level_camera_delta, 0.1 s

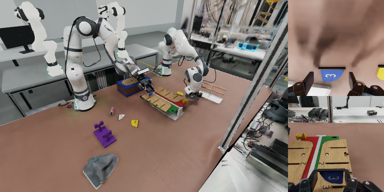R 53 611 954, 58 53 -62, -72 0 -69, 54. L 484 751 1061, 24 85 47, -88 -1 47, 67. Camera 775, 0 58 82, 100 0 0

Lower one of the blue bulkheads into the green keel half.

R499499498500500500489 L502497502501501499499
